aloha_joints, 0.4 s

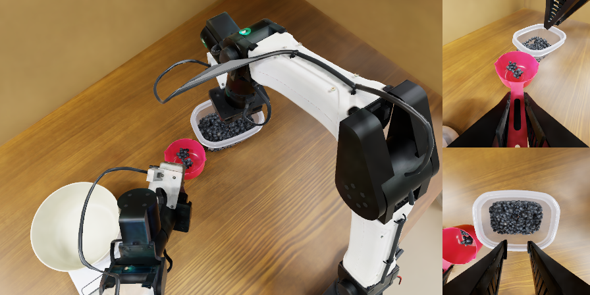R joints -9 113 92 -61 0 8, 403 -317 117, 15 -3 -99, -29 -96 -2, 28. L joints -42 117 63 18 10 7, 374 -128 84, 48 -67 -56, -81 -58 0, 19. Camera 145 -44 745, 32 -29 -90, -68 -74 0
[-0.730, 2.036, 1.107, 0.312, 0.178, 0.124, 0.20, -0.159, 1.964, 1.613, -1.073, 0.006, 0.143, 0.30]

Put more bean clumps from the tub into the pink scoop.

[-0.730, 2.036, 1.107, 0.312, 0.178, 0.124, 0.00, -0.176, 1.997, 1.654, -1.078, -0.003, 0.143, 0.31]
